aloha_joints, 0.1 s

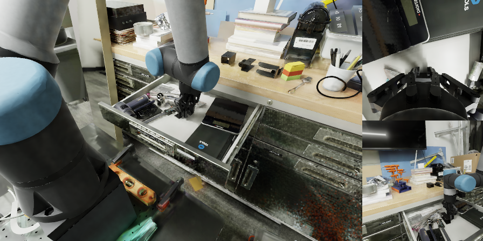R joints -190 -52 128 -166 -90 88, 473 55 -114, -1 -1 -100, -99 12 1, 35. Camera -11 -295 339, 60 48 -64, 62 -79 -1
[-3.307, -0.903, 2.226, -2.889, -1.574, 1.530, 0.42]

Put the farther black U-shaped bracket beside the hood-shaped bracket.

[-3.307, -0.912, 2.225, -2.879, -1.575, 1.530, 0.00]
